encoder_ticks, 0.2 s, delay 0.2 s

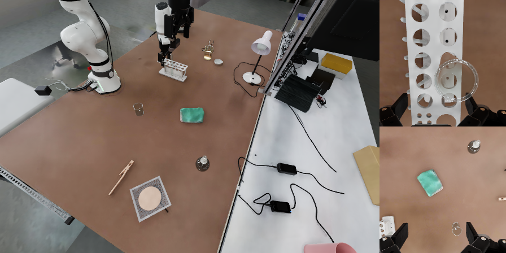R joints -2 0 -3 -90 1 91 -1, 556 -567 468, 2 1 -100, -6 -100 -1, 89. L joints -59 59 -22 -58 20 114 -80, 254 -202 86, 0 0 -100, 1 -100 0, 89. Camera 828 -1091 760, -20 55 -81, 90 44 7
2028,2050,2015,1024,2055,3083,2041,89,1372,2719,1803,1385,2280,3340,1138,89

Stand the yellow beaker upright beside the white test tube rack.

2028,2050,2015,1024,2055,3083,2041,89,1372,2716,1802,1384,2279,3337,1138,89
